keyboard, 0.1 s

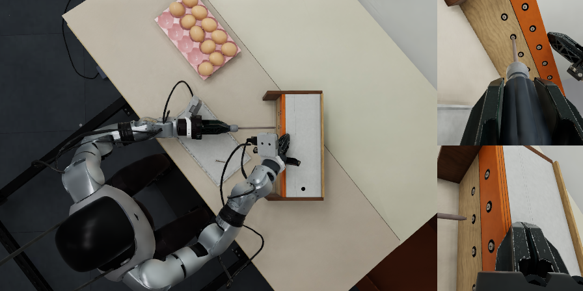R 183 1091 63, 46 50 73, 82 -56 -13, 0. L 15 1149 96, 100 5 1, 5 -91 -41, 26. Camera 1221, 0 100 4, 100 0 0

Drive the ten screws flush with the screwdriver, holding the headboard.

R> f1 L> d1 f1 s2 q1 x26
